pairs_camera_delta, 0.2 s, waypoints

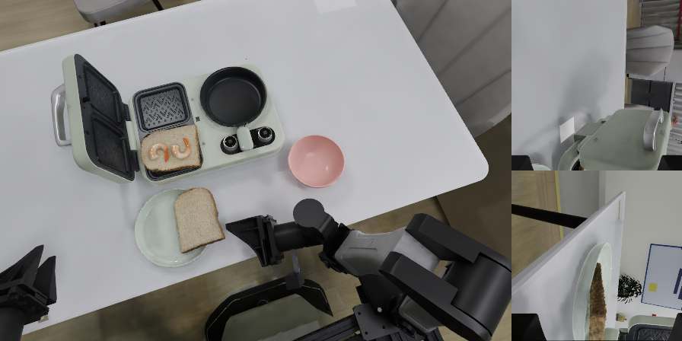R -47 122 686, -95 23 19, -24 -21 -95, 35. L -357 147 530, -29 -64 71, -13 -71 -69, 32. Camera 744, -1 -32 -95

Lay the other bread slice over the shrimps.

R: position x=-16 y=+3 z=+9 rotation rx=-0.6 ry=+1.0 rz=+0.0 grip=+1 | L: position x=+0 y=+0 z=+0 rotation rx=+0.0 ry=+0.2 rz=+0.3 grip=-1
